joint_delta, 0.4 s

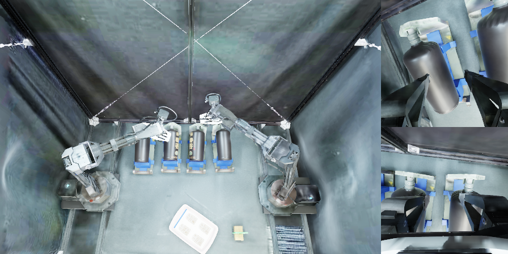R joints -41 18 -14 -10 77 46, 330 -122 184, 22 0 -97, 11 -99 3, 48. L joints 32 7 6 21 80 -47, 256 192 183, 29 23 -93, -24 -92 -30, 47. Camera -227 -1 1260, 45 0 -89, 2 -100 1

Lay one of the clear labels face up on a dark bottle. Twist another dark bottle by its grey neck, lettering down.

R450468638780197366501 L331470549420420676501
